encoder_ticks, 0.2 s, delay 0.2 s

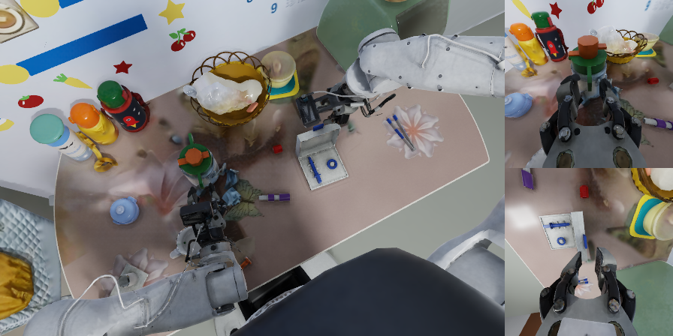R joints 62 -41 -88 -100 -17 -37 17, 394 -366 170, 11 22 -97, 96 -29 5, 25. L joints 14 -74 41 -104 -53 55 83, 407 9 134, 94 -30 -17, -30 -95 -2, 33. Camera 213 -20 914, 22 -14 -97, -54 -84 0
2750,1580,1051,905,1857,1624,2242,25,2213,1209,2515,862,1449,2678,2997,33

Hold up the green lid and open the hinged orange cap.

2750,1580,1051,905,1857,1624,2242,24,2211,1204,2503,889,1479,2672,2955,34
